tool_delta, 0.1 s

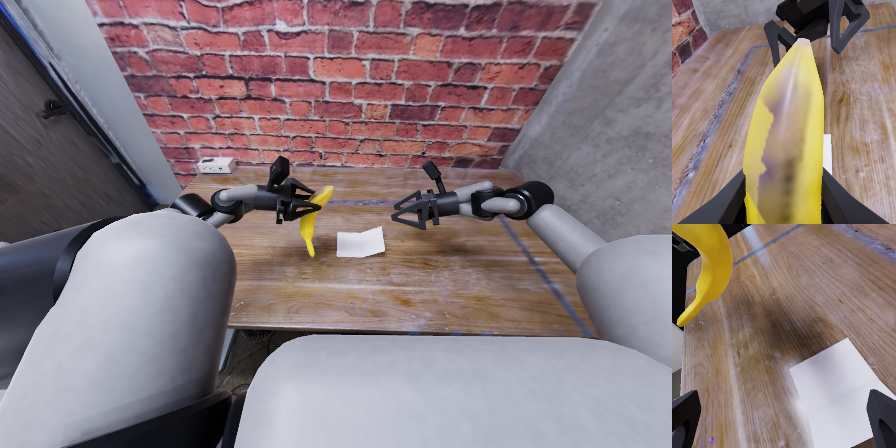R 158 372 408, -92 36 17, 31 40 86, 89. L -49 333 400, 95 24 18, 13 21 -97, 34. Base. Camera 550, 0 72 70, 100 0 0

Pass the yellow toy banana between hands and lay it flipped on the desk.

R504493513514502498500 L512508518494513508466 B500500500
